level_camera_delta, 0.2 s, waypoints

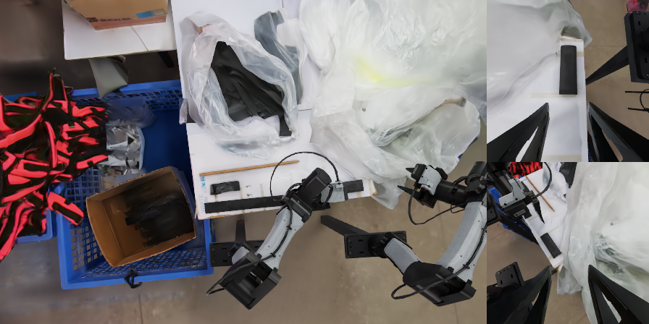R 479 1052 -7, -60 74 29, 45 2 89, 54. L 274 1185 -46, 60 79 8, 16 -2 -99, 56. Camera 2019, 1 100 4, 100 -1 0

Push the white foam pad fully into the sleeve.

R500500501500500500501 L478474502502502497499
